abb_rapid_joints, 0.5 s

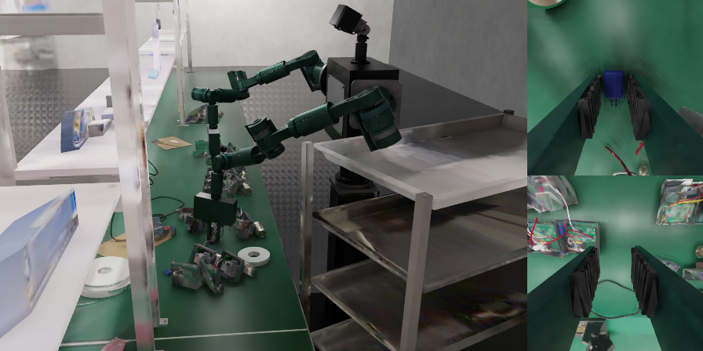R joints -30 56 35 -81 62 102 -130, 465 -300 183, 0 -4 -100, -4 100 -4, 26. L joints -152 -107 -6 20 116 65 57, 480 51 20, 8 -3 -100, -91 40 -9, 24. Camera 473 1775 891, -10 -93 -34, -99 10 0
T_ROB_R: MoveAbsJ [-29.8,56.1,34.7,-80.9,62.2,102.2,-130.1], vmax, fine, tool0;
T_ROB_R: g_MoveTo 26.4;
T_ROB_L: MoveAbsJ [-151.7,-106.9,-6.2,20.1,116.2,64.7,57.4], vmax, fine, tool0;
T_ROB_L: g_MoveTo 23.6;

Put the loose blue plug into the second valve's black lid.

T_ROB_R: g_MoveTo 25.3;
T_ROB_L: MoveAbsJ [-151.7,-106.1,-5.3,22.0,115.8,64.3,55.3], vmax, fine, tool0;
T_ROB_L: g_MoveTo 15.5;
